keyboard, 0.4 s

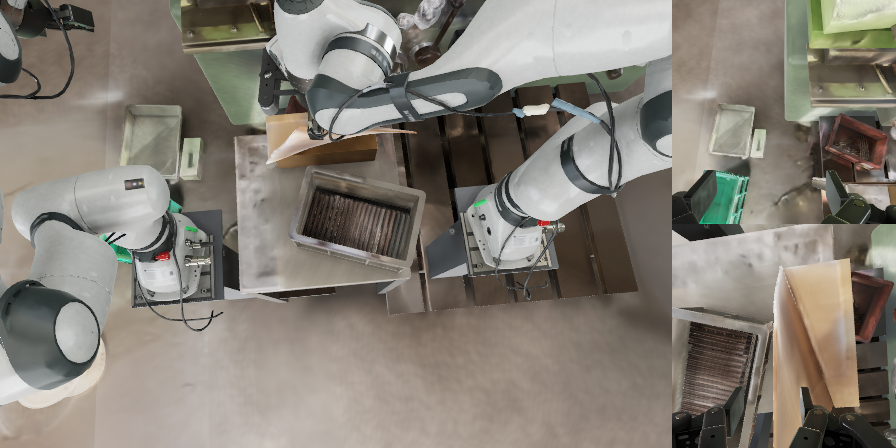R -41 792 405, 2 100 -1, 5 1 100, 53. L -519 672 540, -2 89 46, 100 -2 7, 89. Camera 1126, -1 97 23, 100 1 0

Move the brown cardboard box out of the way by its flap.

R> f28
